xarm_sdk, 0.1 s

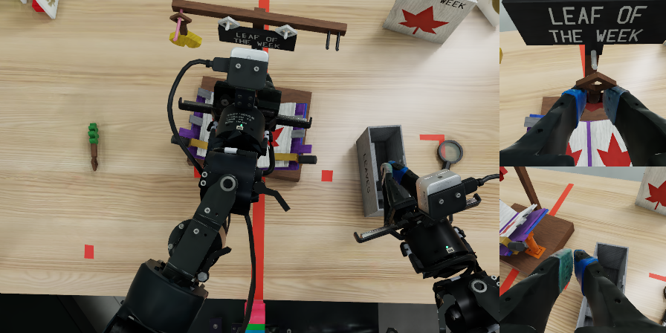R 276 -177 181, 87 32 -38, 32 -95 -7, 0. L 398 5 197, 85 -12 -51, -14 -99 0, 15. Camera 132 7 822, 22 0 -98, 1 -100 0
right.set_servo_cartesian([275.6, -177.3, 180.6, -169.4, -67.1, 8.8])
right.set_gripper_position(0)
left.set_servo_cartesian([398.2, 5.4, 197.2, -179.8, -59.5, -8.2])
left.set_gripper_position(132)

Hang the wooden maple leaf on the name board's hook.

right.set_servo_cartesian([275.5, -177.3, 180.5, -169.4, -67.1, 8.8])
left.set_servo_cartesian([406.4, 4.4, 199.8, -180.3, -59.1, -8.2])
left.set_gripper_position(0)
